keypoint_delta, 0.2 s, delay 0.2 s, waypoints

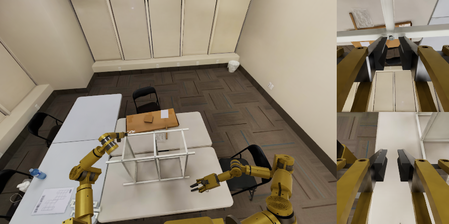R 165 1210 350, -71 70 -6, -9 -1 100, 17. L -388 948 693, -2 78 63, -100 0 -4, 18. Camera 1480, -2 71 71, 100 2 0

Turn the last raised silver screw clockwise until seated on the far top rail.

R500500500501500496500500505 L527497507451497480455498506
